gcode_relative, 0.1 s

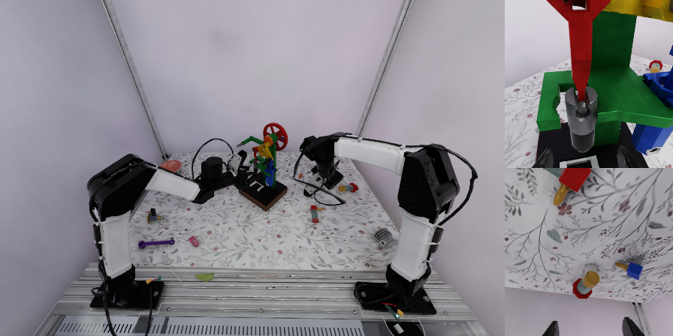R 360 -287 140, 28 -36 -89, 86 50 7, 45. L 407 29 167, 60 -77 -19, -79 -62 0, 47. Camera -176 4 666, 77 2 -64, 1 -100 -2

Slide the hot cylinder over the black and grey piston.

T1 G91 G1 X6.8 Y-11.6 Z-5.3 A0.1 B0.9 C-2.2 S50.7
T2 G91 G1 X-0.5 Y1.3 Z0.3 A0.0 B0.0 C0.0 S47.2
